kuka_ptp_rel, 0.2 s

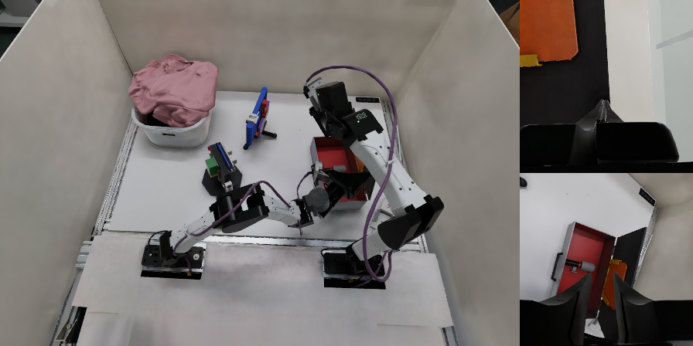R joints 30 87 97 -54 27 -16, 367 -192 313, 78 -7 -63, 33 -80 50, 27. L joints -74 139 90 66 -30 -91, 232 -306 230, 71 -66 26, -7 30 95, 0. Camera -200 26 988, 49 0 -87, 4 -100 2

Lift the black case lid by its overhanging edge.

R: PTP_REL {A1 0.59, A2 6.11, A3 8.35, A4 -7.37, A5 -2.23, A6 -3.45}
R: GRIP(38.0)
L: PTP_REL {A1 0.02, A2 -0.04, A3 -0.03, A4 0.05, A5 0.02, A6 0.00}
